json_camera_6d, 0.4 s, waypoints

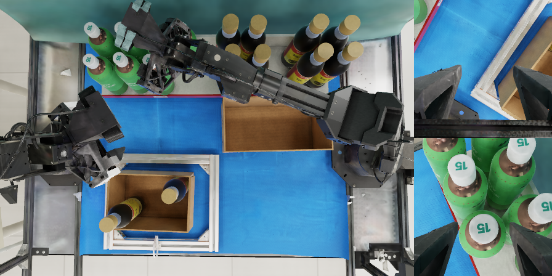R -135 -186 603, -62 -24 74, 41 -91 5, 47. L -191 1 539, 31 -13 94, 54 84 -6, 46. Camera 870, -2 -6 -100
{"right": {"position": [-0.135, -0.186, 0.603], "rotation": [-0.666, -0.336, -0.666, 0.412, -0.910, 0.047], "gripper": 0.047}, "left": {"position": [-0.191, 0.001, 0.539], "rotation": [0.783, -0.525, -0.335, 0.537, 0.841, -0.063], "gripper": 0.046}}

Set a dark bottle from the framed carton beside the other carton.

{"right": {"position": [-0.137, -0.189, 0.577], "rotation": [-0.670, -0.331, -0.664, 0.408, -0.912, 0.043], "gripper": 0.047}, "left": {"position": [-0.191, 0.002, 0.539], "rotation": [0.783, -0.524, -0.335, 0.536, 0.842, -0.063], "gripper": 0.047}}
